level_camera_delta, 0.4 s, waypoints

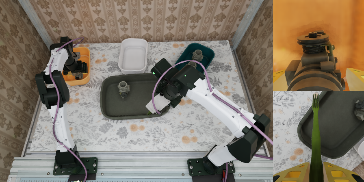R 82 731 387, -16 96 25, -69 -28 66, 16. L -379 910 659, 1 99 15, 100 -2 8, 72. Camera 956, -4 86 50, 100 5 0

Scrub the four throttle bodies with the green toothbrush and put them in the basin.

R500500500500500500484 L498502502501499502501
